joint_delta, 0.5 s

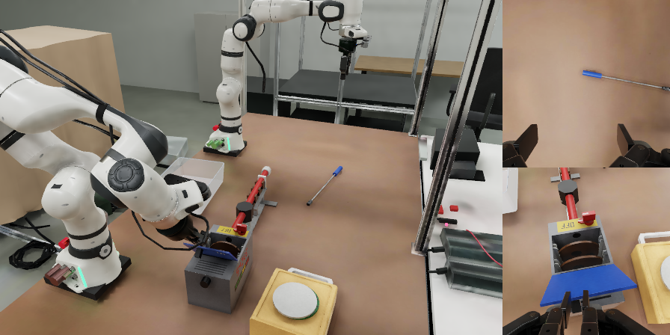R joints 24 -35 -41 -155 14 123 -104, 364 -517 264, 6 58 -81, 99 -10 -1, 19. L joints 9 5 -12 -84 2 90 0, 584 517 483, 1 0 -100, -2 -100 -1, 90. Camera 767 -1175 890, -31 83 -47, 94 35 0

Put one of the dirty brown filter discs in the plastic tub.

R419445697426479595797501
